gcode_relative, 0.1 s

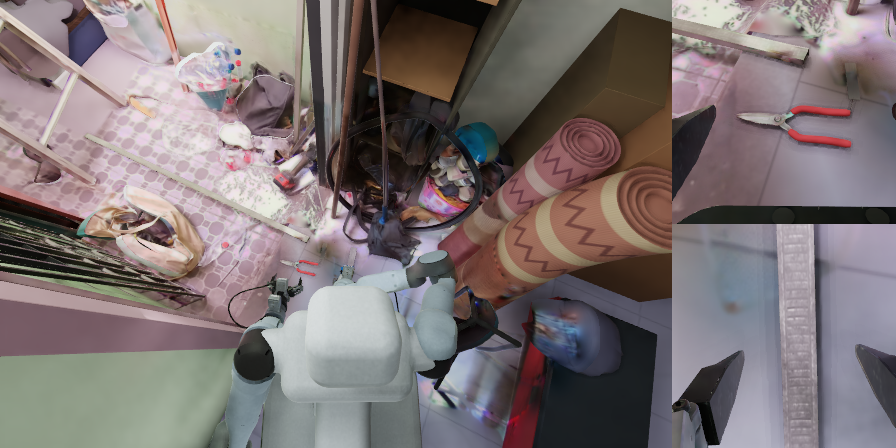R 280 -29 133, 27 -6 -96, -21 -98 0, 71. L 288 216 280, 78 -11 -61, -12 -99 2, 101. Camera 13 31 1643, 35 -1 -94, -1 -100 1

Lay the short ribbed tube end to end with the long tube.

T1 G91 G1 X0.5 Y0.3 Z-0.3 A0.0 B0.0 C0.0 S71.2
